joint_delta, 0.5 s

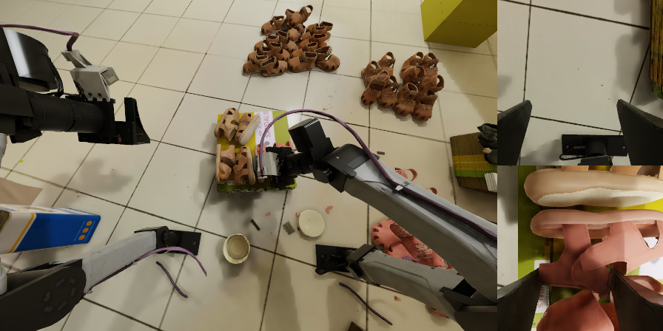R joints 37 90 64 -32 -29 -61, 268 -41 109, 8 66 -75, 95 19 26, 67. L joints 11 79 95 -77 4 10, 275 357 269, 50 3 -87, 1 -100 -3, 87. Camera 93 8 612, 34 7 -94, 9 -100 -4

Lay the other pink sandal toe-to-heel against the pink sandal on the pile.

R508470485503506507513 L500500500500500500501
